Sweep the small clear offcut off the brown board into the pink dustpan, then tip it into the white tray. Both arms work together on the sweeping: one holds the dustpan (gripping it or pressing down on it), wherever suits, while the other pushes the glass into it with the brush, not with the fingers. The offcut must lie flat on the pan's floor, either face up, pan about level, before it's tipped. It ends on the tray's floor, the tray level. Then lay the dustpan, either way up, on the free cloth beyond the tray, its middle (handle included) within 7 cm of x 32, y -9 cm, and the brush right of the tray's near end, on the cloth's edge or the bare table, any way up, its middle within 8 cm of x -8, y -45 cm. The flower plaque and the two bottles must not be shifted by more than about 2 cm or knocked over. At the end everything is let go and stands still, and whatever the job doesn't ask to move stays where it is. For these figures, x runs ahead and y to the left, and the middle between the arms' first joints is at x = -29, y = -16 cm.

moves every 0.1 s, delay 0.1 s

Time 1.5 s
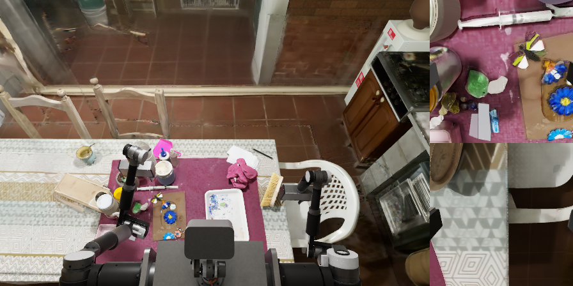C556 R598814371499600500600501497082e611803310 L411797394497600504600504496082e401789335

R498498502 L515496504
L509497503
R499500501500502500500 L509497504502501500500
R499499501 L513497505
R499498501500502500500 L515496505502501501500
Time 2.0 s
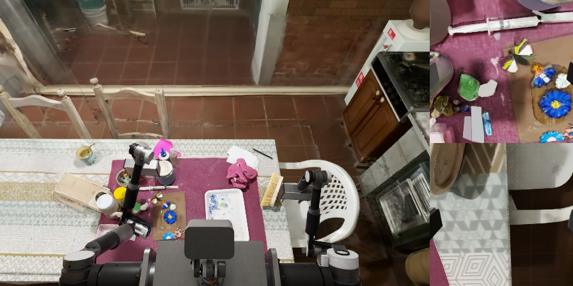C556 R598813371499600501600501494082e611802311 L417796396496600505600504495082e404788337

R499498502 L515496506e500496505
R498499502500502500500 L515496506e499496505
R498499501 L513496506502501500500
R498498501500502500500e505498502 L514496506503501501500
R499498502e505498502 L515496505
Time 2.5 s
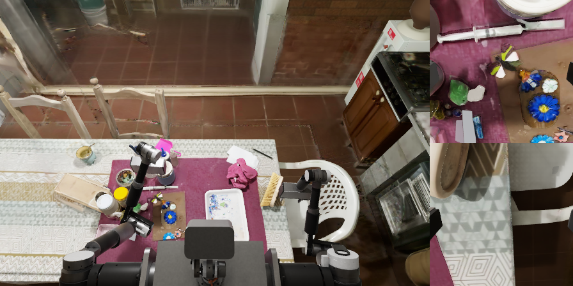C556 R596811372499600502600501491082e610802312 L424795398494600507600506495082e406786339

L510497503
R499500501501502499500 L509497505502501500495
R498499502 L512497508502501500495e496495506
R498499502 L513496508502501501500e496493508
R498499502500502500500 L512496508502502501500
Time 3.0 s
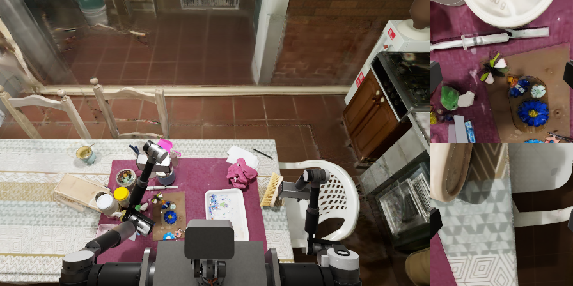C556 R596810373501600504600500490082e611801313 L430794401493599509600507493077e408784341

R498499501 L513496508502502500500
R498499501500502500500 L513496508502501501500
R498499502 L514496508
R498499502500502500500 L514496508502501500500e497493507
R498499502501503500500e504499501 L512496509503501501492e494492508
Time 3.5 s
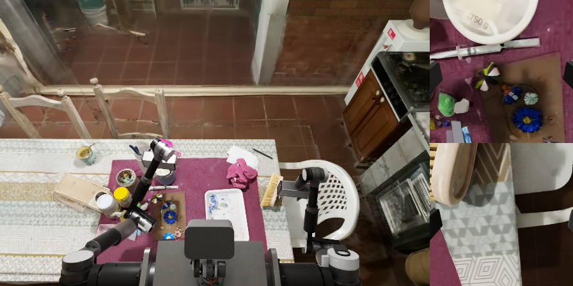C556 R595809374501600505599499487082e610801314 L436792405493599511599508492077e409781344

R498499502e504499501 L509496511503501502492
R499500502 L511496511503502501500
R498500503500502500500 L512497511503502500500
R498499502 L511497511
R498499502500502500500 L511496511502501501500e495489510
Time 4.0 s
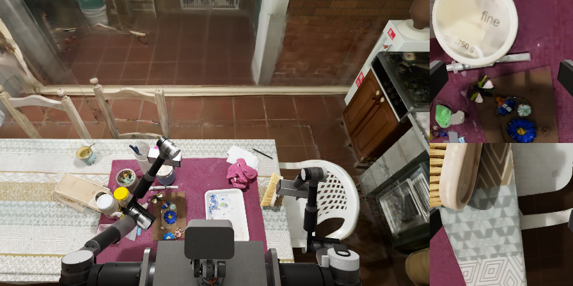C556 R594808375502600506599499485082e610801315 L440792410490598514599511491070e408778347

R498500503 L511496511502501502500e494488511
R498500502501502500500 L509496511503501502500
R498500502 L509497512503501501491
R497500502500502500500 L509498513502502500491
R497500502 L509497513502502500500
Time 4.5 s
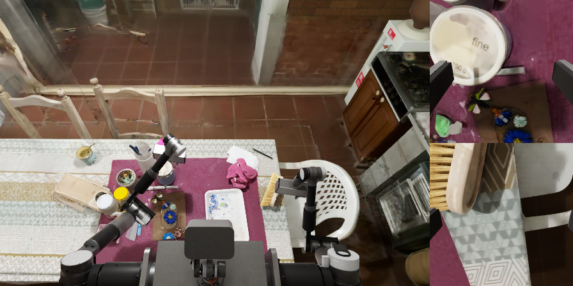C556 R593807376502600508598499482082e609800316 L444791417488598518598514490061e408773351

R497500502500502500500e503499502 L508497512503501501500e495488509
R498500503e503499502 L508497513503501501500e494488510
R499500503500502500500 L507497513502502502500
R498500502501503500500 L508497513502502501500
R497500502 L509497513502502501500
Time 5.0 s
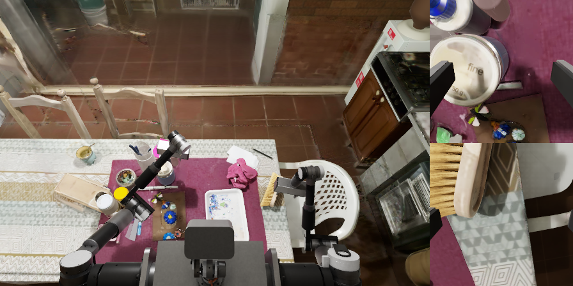C556 R591807378503600509598499479082e609800317 L448790423486597521598516488061e407768355

R497501503 L507498513502501501489
R497501503500502500500 L506499514503501501489e495489507
R497500502 L505500514e493488508
R497500502500502500500 L503499514502501501500
R498500503 L504499514
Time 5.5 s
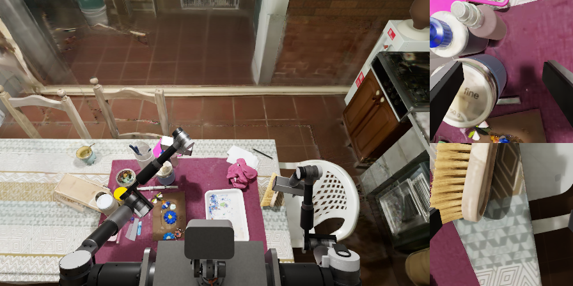C556 R590806379503599510597499477082e607800318 L450791430485596524597519487050e408763358

R497501503500502500500 L505499514502502501500
R497501503501503500500 L505499514
R497500503e503499501 L505499513502501501500
R497500502e504498502 L503500513502501500490e496490506
R499501503500502499500 L502502514502501500490e494489506
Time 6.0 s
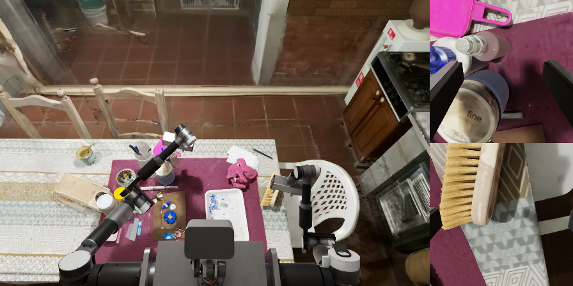C556 R587806381503599511597500475082e606799319 L452792438484595526597520485042e408759360

R498501503 L500501515
R497501502500502500500 L501501514502501501500
R497500503 L501502513
R497500503501502500500 L501502513
R497501503 L501501514501501500500
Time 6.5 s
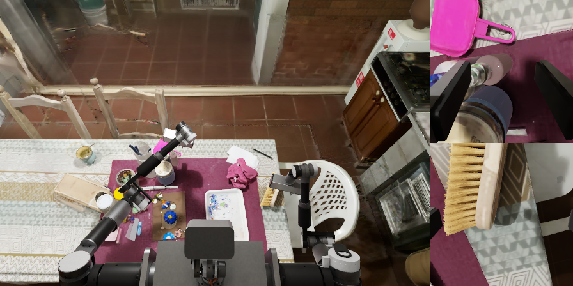C556 R587805382505599513596499472082e606799320 L450794445482594528597522486040e407755362

R497501502500502500500 L501501514502502501500
R497501502 L500503512502501501493
R497501503500502500500 L499505511501501500493e496492504
R497500503 L499506511e496492504
R497500503500502500500 L497505512
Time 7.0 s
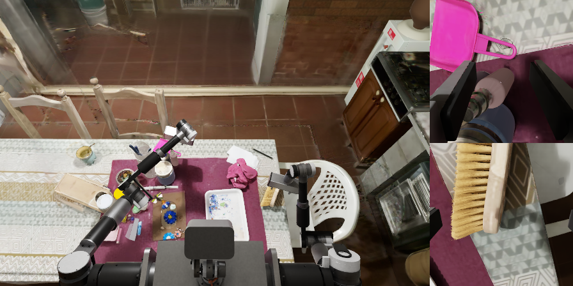C556 R585805384505599514595499470082e604799320 L450797451483594529596522485033e408751364

R498501503501503500500 L498505511502501501500
R497501503 L498506511
R497501502 L498506511
R497501502500502500500 L498505511
R497501503 L498507509
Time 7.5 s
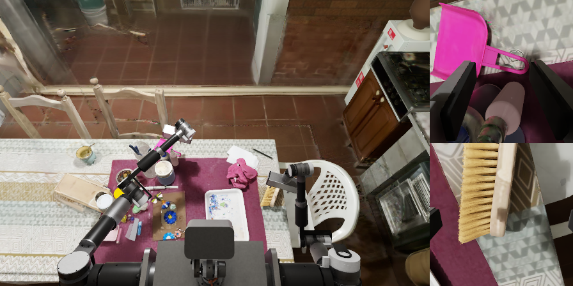C556 R583805385506599515595499467082e603799321 L446801457481593530596524485033e408750365

R497501503500502500500 L497509506
R497501503 L497509506
R497501503500502500500 L496509506
R497500503e502499502 L496509506
R497501503501502500500e502499502 L497510506
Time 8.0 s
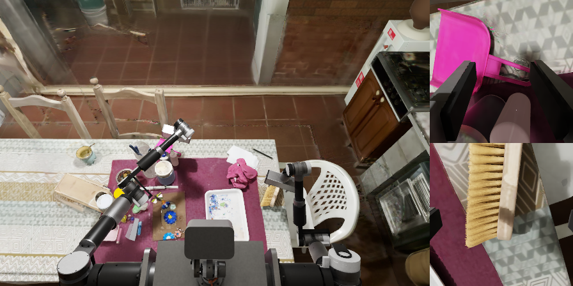C556 R581805387506599516594500465082e601798322 L444805461482593531596524484033e408749365

R498501503 L496509506
R498501502500502500500 L496509506
L499505504
R498501501 L500504502
R498501502500502500500 L499506503
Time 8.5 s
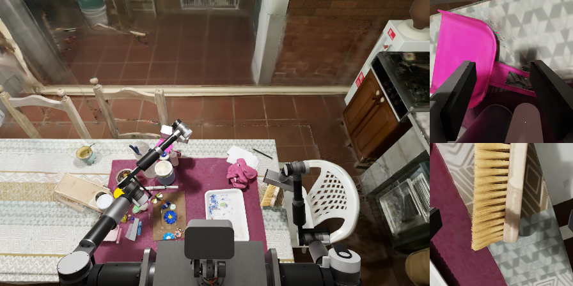C556 R581805388507598517593500464082e601798322 L442809463482593531596524485033e407749365

R498501502 L498507503
R498501502 L498506503
R499501502 L499505503
R499501501500502500500 L499504503
R499501501 L500504503
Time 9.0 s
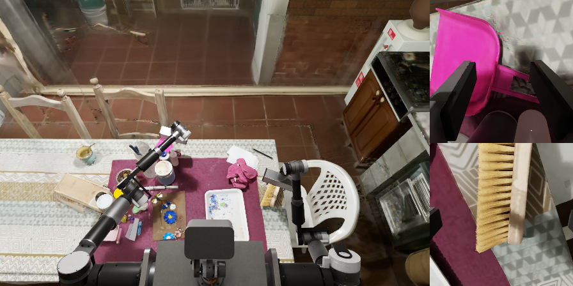C556 R580805389508598518592500462082e600798323 L439813464482593531596524485033e407750364

R499501501 L500503503
R499501501 L500503502e495499501
R499501501 L501502502e495499501
R499501501500501500500 L500501502
L501501502
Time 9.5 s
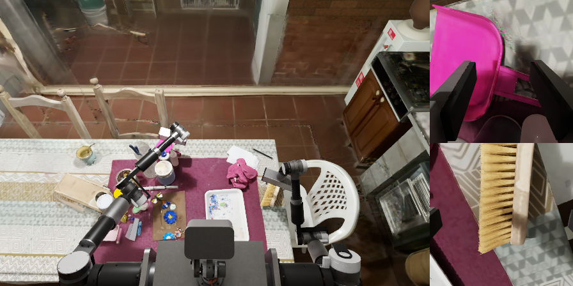C556 R579804389508598518592500461082e600797323 L438816464482593531596524484033e406750364

R499501501 L501502502
L501501502
R500501500500502500500 L502501502
R500501500 L502501502
R499502501 L502500502
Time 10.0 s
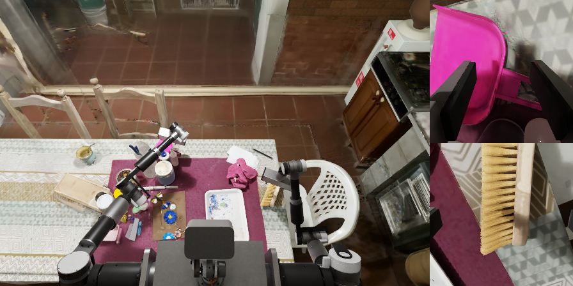C556 R579804390508598518592500460082e599797323 L437817465482593531596524485033e406750364

L502500502
L502500502
L502500501
R500501500 L501500501
R499500501 L502501502
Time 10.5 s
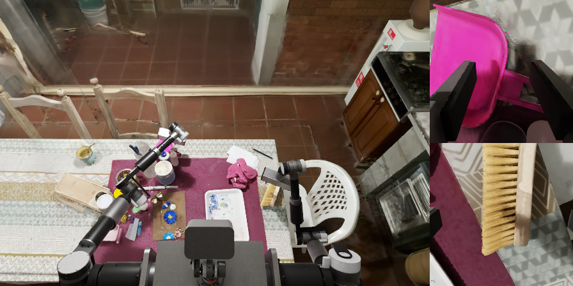C556 R578805390508598518592500460082e599797323 L436818465482593531596524485033e406750364

L502501502
L502500502
L502500502
L503499501
L503498501
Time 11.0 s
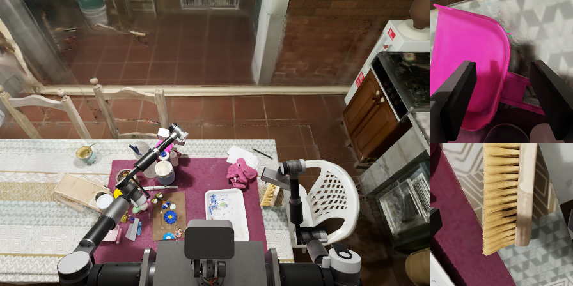C556 R578805390508598518592500460082e599798323 L435819466482593531596524485033e406750364

L503499502
L503499502
L503498501
L503498501
L503498501
L503498501
L503498502
L502499502
L503498501
L503498501
L503499501
R501506502503501498500 L503503503502501500500
R502511504506502497500 L503508505503502500500
R503514503506501497500 L502510504503502500500
R503514503506501497500 L502510504
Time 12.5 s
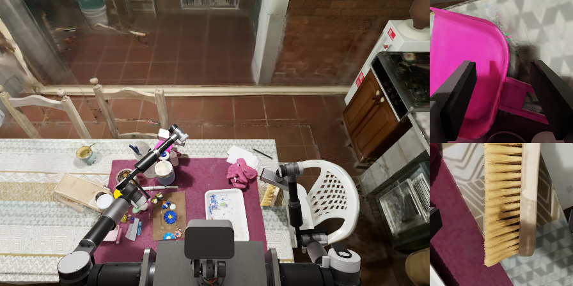C556 R578808392511596525591500458082e600800319 L435822467482592534596525484033e406752364

R502509500503501498500 L502506503
R501509499503500498500 L503504502502501500500
R501512502505500498500 L502506503
R502515501505501497500 L501508502
R502514500505501497500 L502507503501501499500
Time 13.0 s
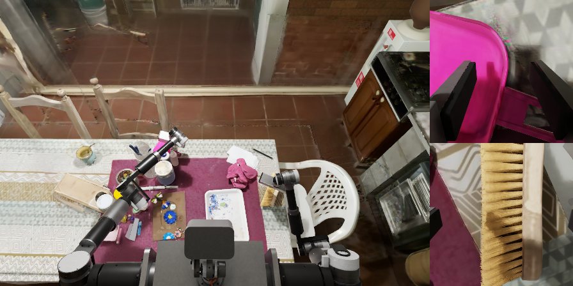C556 R579814393516593533590500456082e602803312 L435826468482592535596525484033e405754363

R501514500504501498500 L503506503
R501513500503501498500 L502505502
R501512499 L501504502501501500500
R501510500502500499500 L502503502
R501509500 L502503501
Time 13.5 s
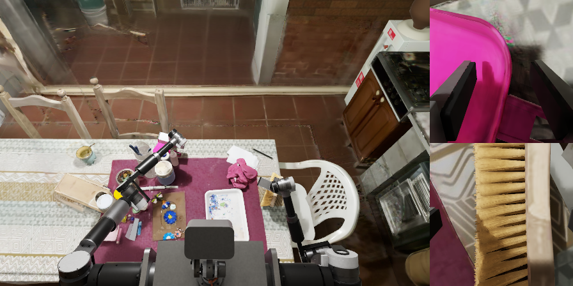C556 R580820394519590539590500456082e604806305 L434830469483592536596524484033e406754363

R500509499501500499500 L503503501
R500508500502500499500 L503503502
R501507500 L502502502
R501507499501501499500 L503501501
R500504500 L503500501
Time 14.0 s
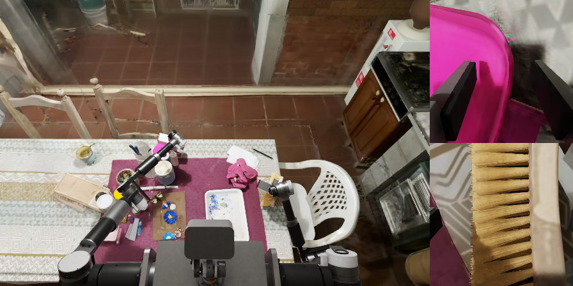C556 R580824394521588542589500455082e605807301 L433832469483592536596524484033e406755362

R500504500 L503500502
R500504500 L503500502
R500504500 L503501501
R500504500501500500500 L503501501
R501504500 L503500502
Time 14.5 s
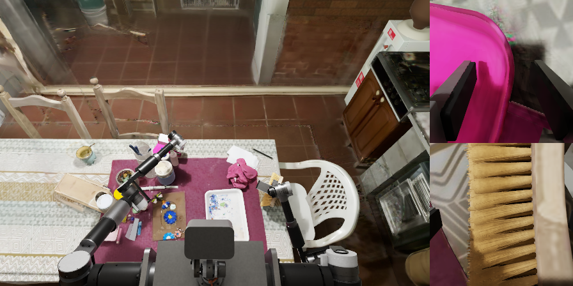C556 R580826394521588542589500455082e605808299 L433833469483592536596524484033e406755362

R501504499 L503500502
R500503500 L503499501
R500503500501500499500 L503499501
R500503500 L503500502
R500503500 L503500502
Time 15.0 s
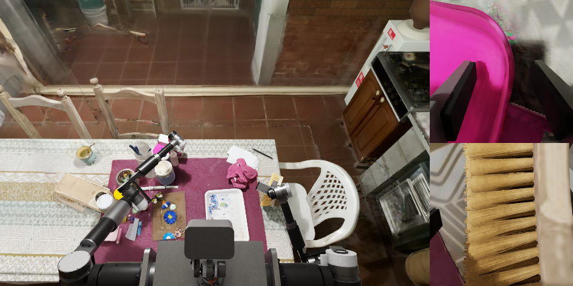C556 R580828394522587543589500455082e605808298 L433834469483592536596524484033e407755362

L503499501
R501502500 L503499501
R500503500 L502499502
R500503500 L503500502
R500502500 L503500501
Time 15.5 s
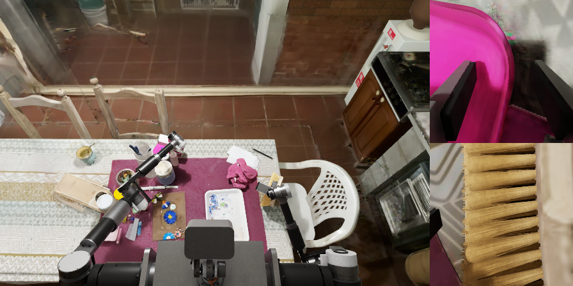C556 R580829394522587543589500455082e606808297 L433835469483592536596524484033e407755362

R500502500 L503499501
R501502500501500500500 L503500502
L503499502
R500501500500500499490 L503498501501501500490
R500501500500500499490 L504498501501501500490
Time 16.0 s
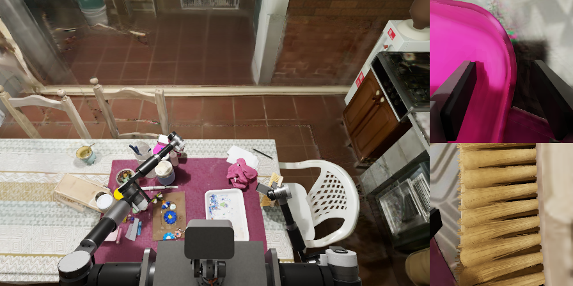C556 R580830394523587544589500455074e606809296 L433835469483592536596525484025e407755362

R500500500500500500481 L503499502501501500483
R500500500500500500481 L503499502501501500484
R500500500500500500481 L503498501501500500490
R500500500500500500490 L504498501501500499494
R500500500500500500490 L504498501
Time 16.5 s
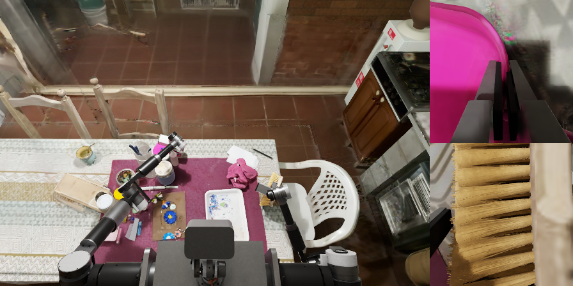C556 R580830394523587544589500455068e606809296 L433835469482591537595525483002e407755362

R500500500500500500490 L503498501
L503499502
L503499502
L503498501
L503498501
L504498502
L504498501
L504498501
L503498502
L503498502
L504498502
L503499501
L503498501
L504498502
L504499501
L503498501
L503498502
L503498502
L508494502500504500498
L513491503501506500498
L514489503501506500498
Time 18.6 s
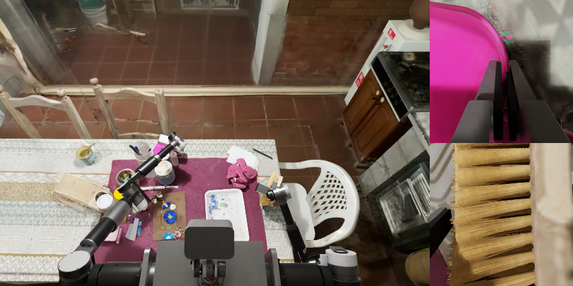C556 R580830394523587544589500455068e606809296 L434835469484592537595525480002e407755362

L514490502500506500498
L514489504501506500498
L511491503501505500498
L510494501501504499498
L511496500501504499498
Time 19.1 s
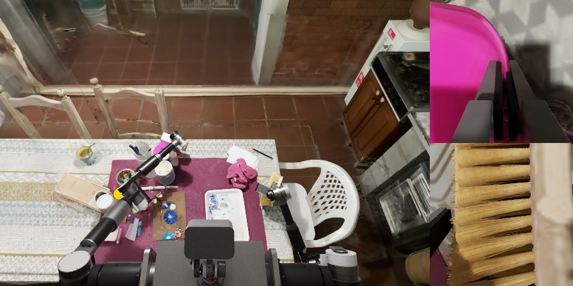C556 R580830394523587544589500455068e606809296 L440831469487592538593524472002e407755362

L511497500501504500499
L509497500501504500498
L508497500500504500498
L508497500500503500499
L508496501501503500498
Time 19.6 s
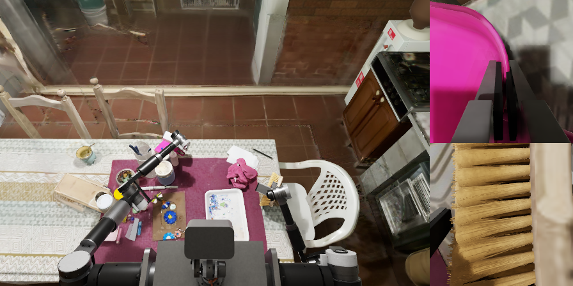C556 R580830394523587544589500455068e606809296 L443830469489592538591525467002e407755362

L507497501
L507497500501502500498
L507497500
L506498501501502499499
L506498501
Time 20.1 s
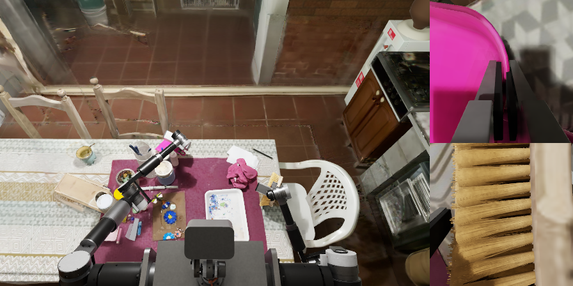C556 R580830394523587544589500455068e606809296 L445829469490591539590525464002e407755362

L505498500500502500498
L506498500
L506497501501502500499
L506497501
L505498500
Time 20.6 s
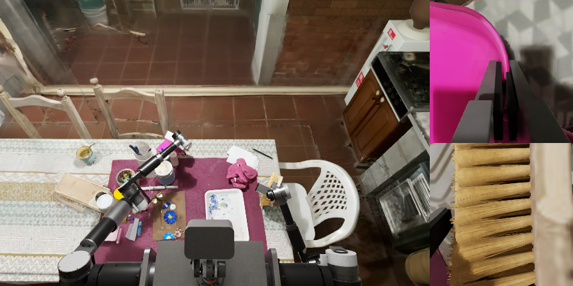C556 R580830394523587544589500455068e606809296 L446829469491592539589525462002e407755362

L505497501501502499499
L505498501
L506498500500502500499
L506498500
L506497501501502500498
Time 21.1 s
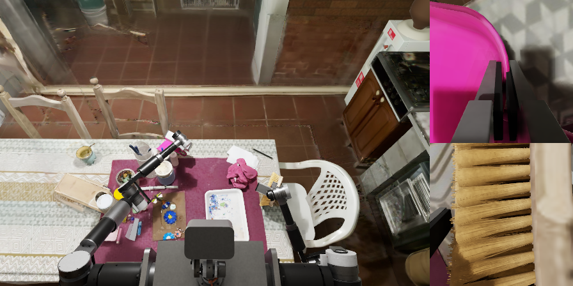C556 R580830394523587544589500455068e606809296 L447829468492592539588525460002e407755362

L504498501
L503498501
L503498501
L503498501
L504498501
L504498501
L503498501
L503498501
L503498501
L503498501
L502499501
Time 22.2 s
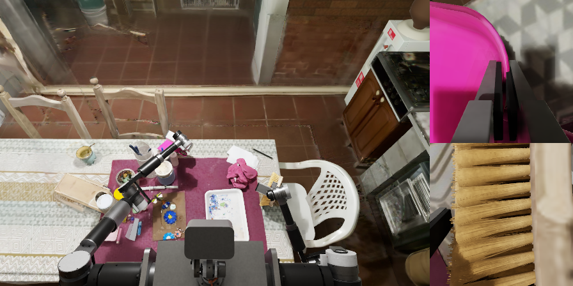C556 R580830394523587544589500455068e606809296 L448828468493592540588525459002e407755362

hold
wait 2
R500500500500500500514 L507499498500503500499
R500500500500500500509 L512499496500506500499
L513499495500507500499
L513499495500507500499
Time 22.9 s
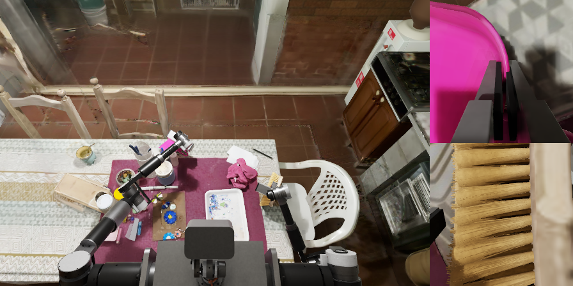C556 R580830394523587544589500455076e606809296 L453827468496591540584525453002e407756362

L513499495500507500499
L509500497500505500499
R500501500 L509500496500505500499
R500501500 L512501494500506500499
R500502499 L513501494500507500499
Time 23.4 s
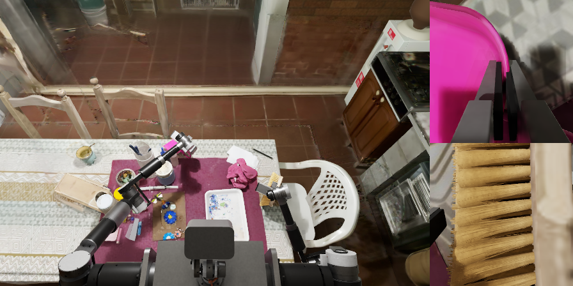C556 R580830394523587544589500455076e606809296 L459827465500591541578525443002e407757361

R500502500 L512501494500507500499
R500502500 L512501494500507500499e501509495
L507501496500505500499e502508495
R500501500 L508502494500504499499
R500502500 L511502493500506499499
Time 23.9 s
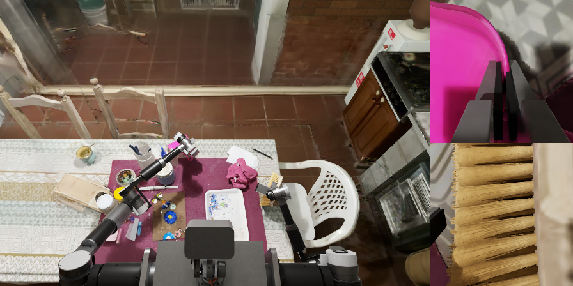C556 R580831395523587544589500455076e606809296 L464828462505591541571525434002e407760360

L511503493500506500499
L511503493500506500499
R500501500 L512502492500507500499
L509501494500505500499
L509501493500504500499
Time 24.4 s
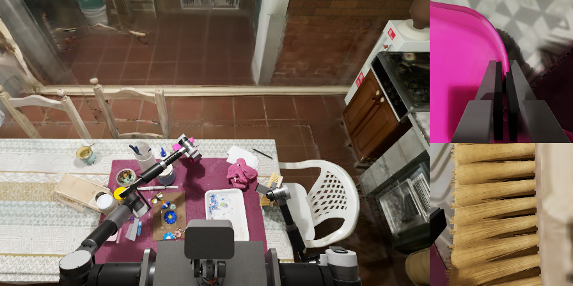C556 R580831394523587544589500455076e606809295 L470829458510591539563525427002e407763358

L510502492500504500499
L511502491500504500499
L511501491500504500499e505508494
L511501491500504500499e505509494
L512502491500504500499
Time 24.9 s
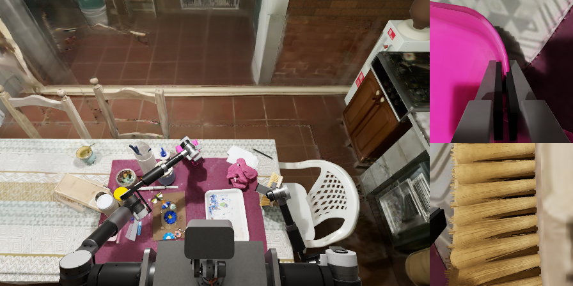C556 R580831394523587544589500455076e606809295 L475830454513591539557525422002e407765357

L511501491500504500499
L510501492500504500499
R500501500500500500490 L509501492
R500500500500500500490 L509500490
R500500500500500500481 L510500490
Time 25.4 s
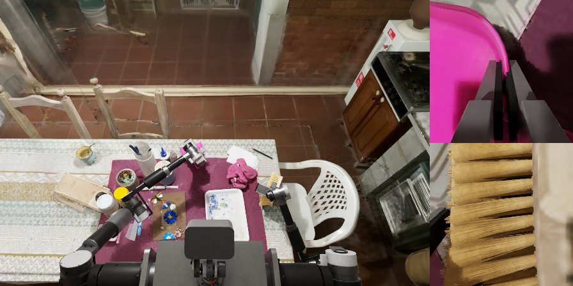C556 R580831395523587544589500455069e606809295 L481830449514591538553525419002e409768355

R500500500500500500490 L510500490
R500500500500500500490 L510500490500501499499
R500500500500500500490 L511500490e507509493
L510500490e509508493
L510500490499501500499
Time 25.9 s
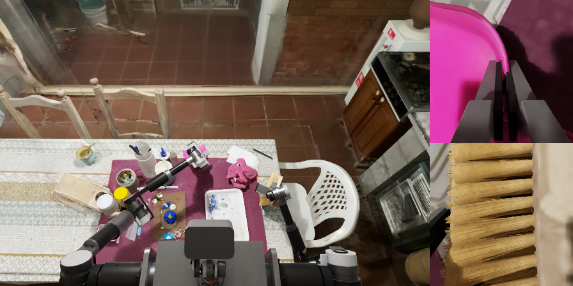C556 R580831395523587544589500455068e606809295 L486830444515591538552525418002e411771353

L509501491
L509501490
L510502489
L510502489
L509501489
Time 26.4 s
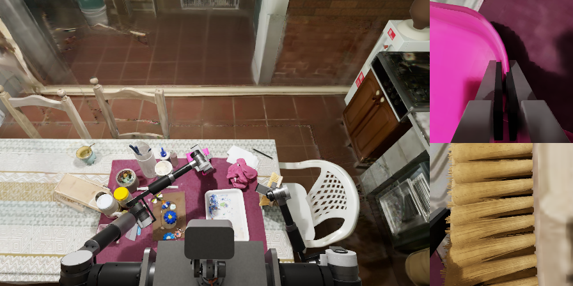C556 R580831395523587544589500455068e606809295 L491831439515592537551525418002e413773351

L508501491e507508493
L506506493e507509492
L506511493
L504512493500499500499
L503508495
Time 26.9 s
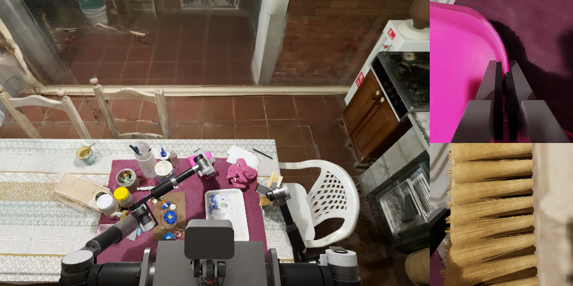C556 R580831395523587544589500455068e606809295 L494834435515591538552525418002e415776348

L501503498500500500530
L500500500500500500530
L500500500500500500512
hold
hold
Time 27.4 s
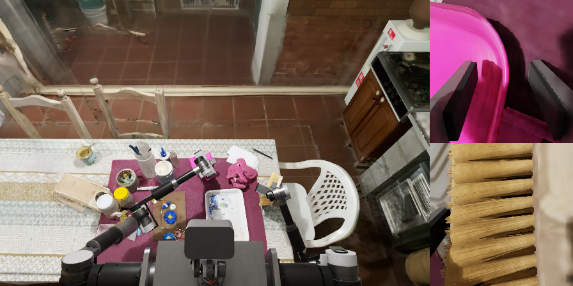C556 R580831395523587544589500455068e606809295 L494835434515591538552525418032e415777347

hold
L500495498501498499500
L499489495501497499500
L498488494501497499500
L498488496502497499500
L498488495502497499500
L498489495501498498500
